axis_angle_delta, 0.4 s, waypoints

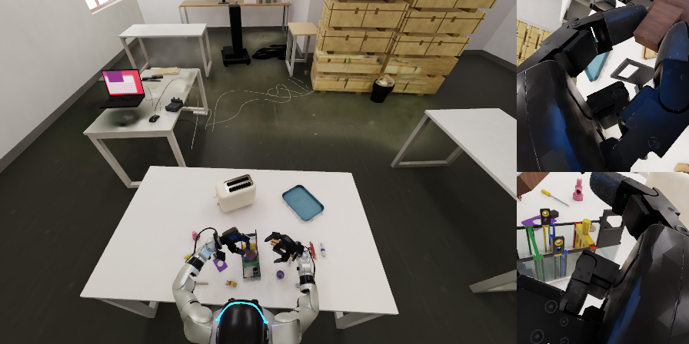R 295 -94 171, -48 87 12, 86 44 24, 83, tips -2 34 132, -4 131 128, -40 44 61. L 289 16 174, -43 -71 -56, -50 71 -50, 19, tips -2 -74 129, -2 -98 132, -41 -42 56. Camera -64 -54 1088, 67 3 -74, 4 -100 0

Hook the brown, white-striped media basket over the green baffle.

right position: 0.2 -1.2 -0.7; rotation: -0.91 -0.28 0.31 4.0; gripper: 9.4; thumb: -0.1 -0.2 0.0; index: 0.0 0.2 0.0
left position: -0.7 -0.4 -2.3; rotation: 0.72 -0.69 -0.07 33.8; gripper: 0.0; index: 0.0 0.0 0.0
